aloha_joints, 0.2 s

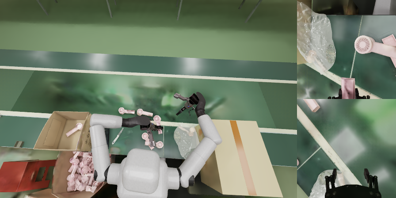R joints 90 43 -105 -55 38 48 73, 505 -305 136, -7 28 -96, 73 -64 -24, 71. L joints -97 20 115 -105 -5 3 -36, 327 -111 138, 5 -51 -86, -17 85 -51, 33. Camera 72 -28 1256, 44 2 -90, 5 -100 0
[-1.696, 0.350, 1.999, -1.827, -0.095, 0.048, -0.630, 0.46, 1.566, 0.751, -1.828, -0.955, 0.672, 0.832, 1.280, 1.00]

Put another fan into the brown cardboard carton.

[-1.740, 0.461, 1.996, -1.908, -0.127, 0.104, -0.649, 0.00, 1.566, 0.751, -1.828, -0.955, 0.672, 0.832, 1.280, 1.00]
